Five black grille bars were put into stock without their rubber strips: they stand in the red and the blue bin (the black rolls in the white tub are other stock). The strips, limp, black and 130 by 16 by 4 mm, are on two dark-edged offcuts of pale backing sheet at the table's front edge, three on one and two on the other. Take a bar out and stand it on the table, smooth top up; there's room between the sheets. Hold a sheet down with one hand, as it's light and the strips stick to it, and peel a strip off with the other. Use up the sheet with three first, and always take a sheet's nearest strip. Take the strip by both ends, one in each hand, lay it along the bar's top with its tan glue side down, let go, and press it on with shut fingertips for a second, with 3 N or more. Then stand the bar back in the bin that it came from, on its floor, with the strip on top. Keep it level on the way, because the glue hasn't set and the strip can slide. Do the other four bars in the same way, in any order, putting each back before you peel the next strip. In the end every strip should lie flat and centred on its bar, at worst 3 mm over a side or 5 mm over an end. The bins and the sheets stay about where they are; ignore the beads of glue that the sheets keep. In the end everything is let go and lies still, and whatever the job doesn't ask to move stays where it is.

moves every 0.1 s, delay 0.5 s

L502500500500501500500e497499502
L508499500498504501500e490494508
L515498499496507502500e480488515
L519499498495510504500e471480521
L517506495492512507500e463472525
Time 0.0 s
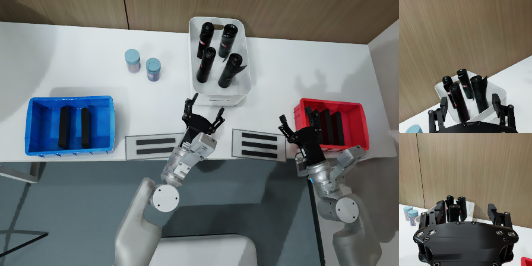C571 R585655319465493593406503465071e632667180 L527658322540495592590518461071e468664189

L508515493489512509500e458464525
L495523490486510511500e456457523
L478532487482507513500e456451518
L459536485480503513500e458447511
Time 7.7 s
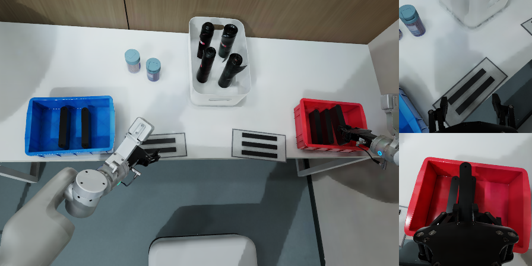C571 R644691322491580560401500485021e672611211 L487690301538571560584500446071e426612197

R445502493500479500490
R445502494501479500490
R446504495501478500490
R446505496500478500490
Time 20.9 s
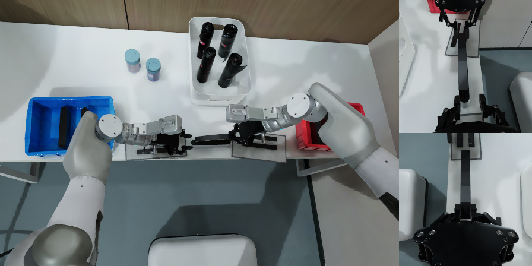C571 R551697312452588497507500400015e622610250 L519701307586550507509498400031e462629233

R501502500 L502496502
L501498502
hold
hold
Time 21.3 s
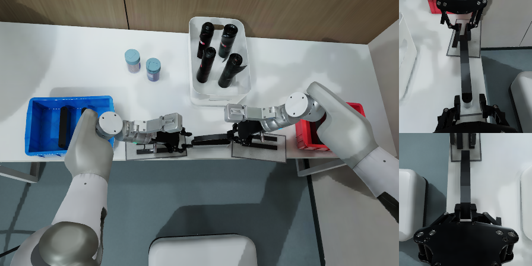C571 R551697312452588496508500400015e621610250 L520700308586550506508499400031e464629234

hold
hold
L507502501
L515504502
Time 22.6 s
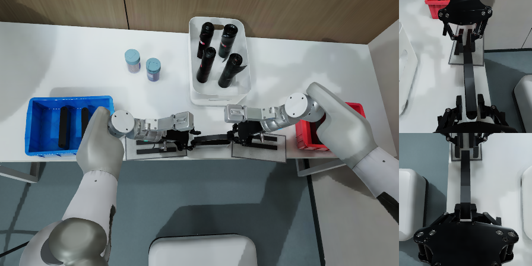C571 R551697312453588496508500400015e621610250 L527700310587550507508500400020e467629235

hold
hold
hold
hold
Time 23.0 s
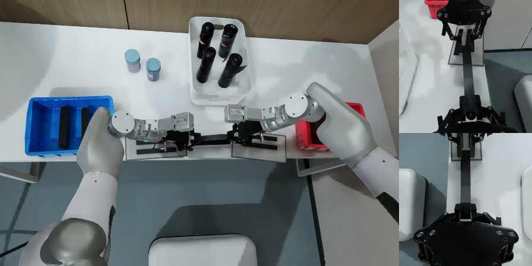C571 R551697312453588496508500400015e621610250 L527700310587550507508500400015e467629235

hold
hold
hold
hold
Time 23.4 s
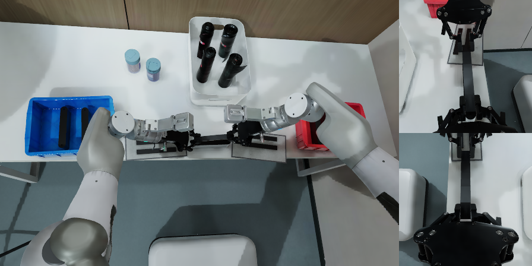C571 R551697312453588496508500400015e620610250 L527701309587550507508500400015e467629235

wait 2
R501508500500500498500 L500504500500500504500
R500517500500500496500 L499509500500500509500
R500524500500500495500 L498510500499500512500
R499525500501500494500 L498510500499500512500
R500520500501500496500 L500508500499501508500
R499515499500500498500 L500507500500501505500
R500511500 L501507501
R500509500 L500506500
R500505500 L501504500
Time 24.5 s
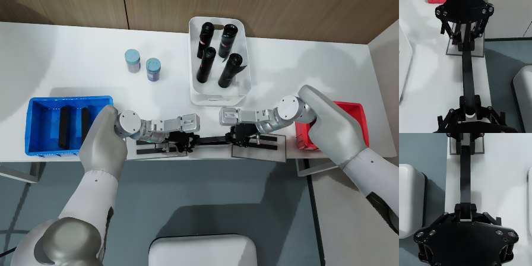C571 R551704312457590496508500400015e616613250 L526705309580560507509500400015e465627236

R500503499 L501502499
R500501499500500499514 L500501499500500500514
R500501499500500499513 L500500499500500500512
R499500500500499500509 L501500499500501500508
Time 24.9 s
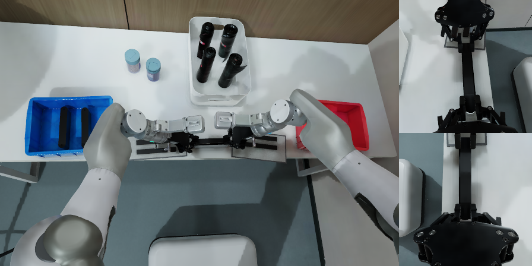C571 R551710312460591497508500400015e612616250 L526708310576565507508500400015e466626236

hold
hold
R499501499
hold
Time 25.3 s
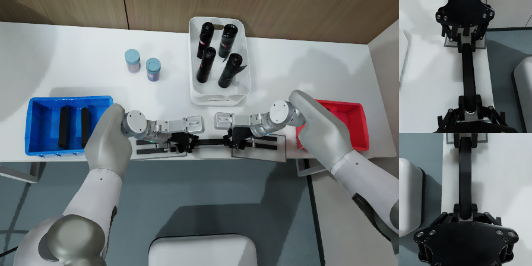C571 R551710312460592497507499400022e612616250 L526709309576565507509500400022e466627236

hold
hold
hold
hold
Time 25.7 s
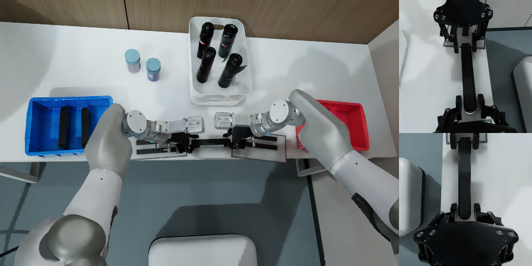C571 R551710312460592497508500400027e611616250 L526709309576565506508500400026e466627236

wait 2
R499493499 L496492501
R499486499 L494483500
R493486502500501504500 L484475500499496501500
R486490502500501507500 L476471499499493501500
R481497500500501510473 L461478497499485501500
R478500499499501511473 L451487496498478501500
R478502498499500511484 L445494492497476502500
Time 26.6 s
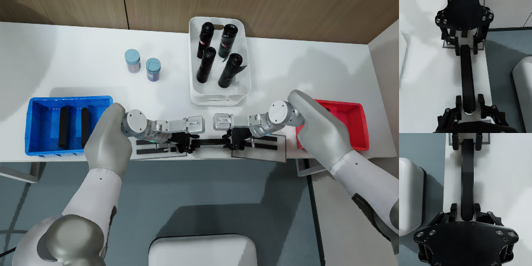C571 R550709311461592496509499400027e612616250 L526707309576565505507500400026e464626236

R477501497499500511500 L446496490497475502500
R485505498499501507500 L446496491496474502500
R491507499499501504500 L446497492496474502500
R495507500 L448497496497475502500
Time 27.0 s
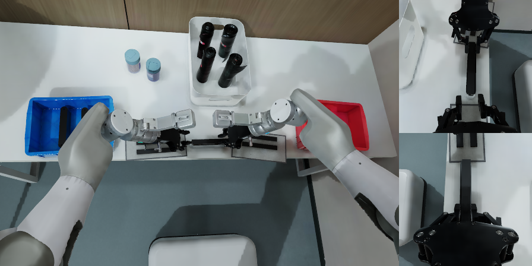C571 R543706311449586496508500400000e612617250 L512697309572567519528498404026e448618227

R498507500 L449499497497475502500
R499506500 L451499501496475502500
R500506499 L452499503496475502500
R500503499 L454499508497475502516
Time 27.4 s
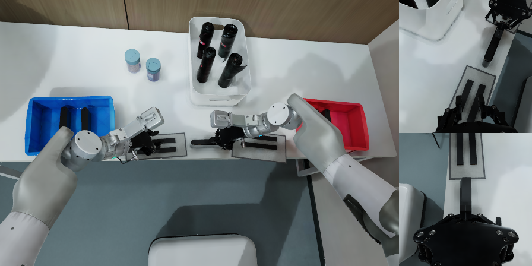C571 R537708311441581495508500400000e609621248 L493696308560570539557496418026e434613214

R500503499 L455500510497475502516
R501503499 L457501513497475502511
R501503499 L457501515497475502500
R501503499 L459501516496475502500
